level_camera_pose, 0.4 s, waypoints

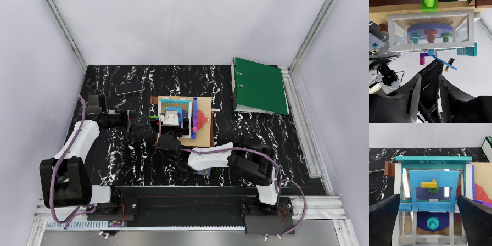R -56 769 485, 3 0 100, 100 -2 -3, 86. L -166 776 473, 73 56 40, 4 -61 79, 28. Camera 968, -1 86 51, 100 1 0
R486692371503500600600498497086 L459694368573556540504439579028

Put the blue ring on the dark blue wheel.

R485686365489506599599491512086
